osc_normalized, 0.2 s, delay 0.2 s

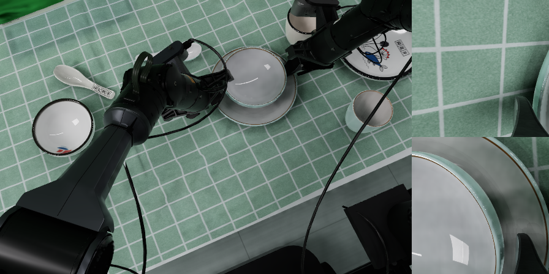R 348 -245 34, 15 39 -91, -9 -91 -41, 24. L 351 -60 35, 12 -45 -89, 3 -89 45, 24. Camera 94 54 681, 28 -11 -95, -38 -92 0

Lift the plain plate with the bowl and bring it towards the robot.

[0.006, 0.011, -0.027, 0.000, 0.000, 0.000, 0.52, 0.004, -0.013, -0.028, 0.000, 0.000, 0.000, 0.53]
